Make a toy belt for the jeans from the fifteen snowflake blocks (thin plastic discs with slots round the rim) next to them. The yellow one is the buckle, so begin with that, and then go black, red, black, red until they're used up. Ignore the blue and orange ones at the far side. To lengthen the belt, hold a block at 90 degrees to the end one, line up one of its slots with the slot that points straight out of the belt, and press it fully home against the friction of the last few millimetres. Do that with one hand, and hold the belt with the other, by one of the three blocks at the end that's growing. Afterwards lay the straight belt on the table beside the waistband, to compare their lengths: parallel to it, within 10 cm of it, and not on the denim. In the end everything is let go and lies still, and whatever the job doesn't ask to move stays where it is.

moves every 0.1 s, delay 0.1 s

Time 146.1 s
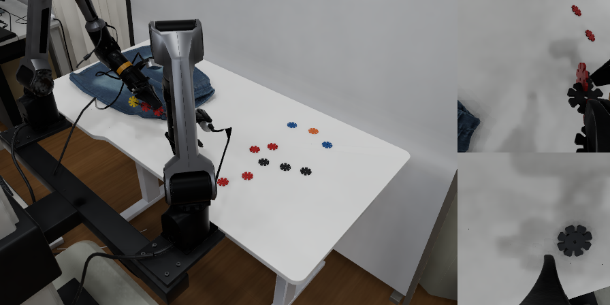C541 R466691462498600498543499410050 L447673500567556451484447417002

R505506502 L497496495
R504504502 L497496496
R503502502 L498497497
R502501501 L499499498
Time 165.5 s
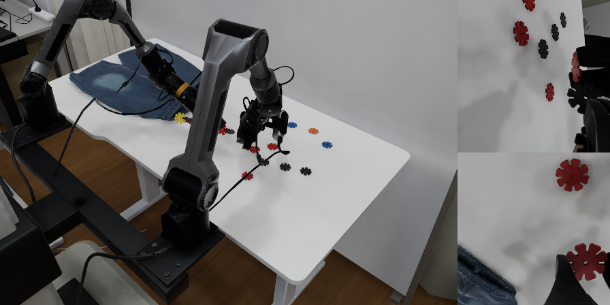C541 R509681475473585545482542411031 L495675479576547455526415455002

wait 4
R499499502
R498499502
R496499502
R495499503
R495499503
R495499502
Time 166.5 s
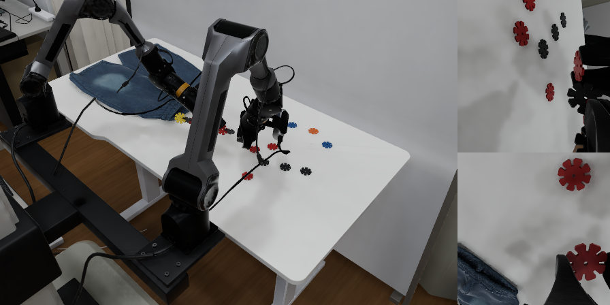C541 R509680476473585546482542411031 L495675479576547455526415455002

R495499501
R494499501
R493500500
R493500499
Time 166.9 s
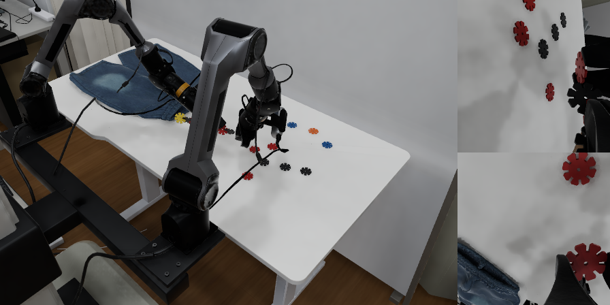C541 R508679477473584546482543411031 L495675479576547455526415455002

R493501498
R491501498
R491501498
R492501498
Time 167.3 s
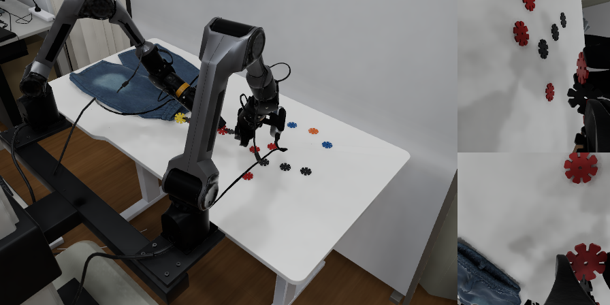C541 R507678477475585547482543412031 L495675479576547455526415455002

R492501498
R491501498
R491501498
R492502498
R492501499
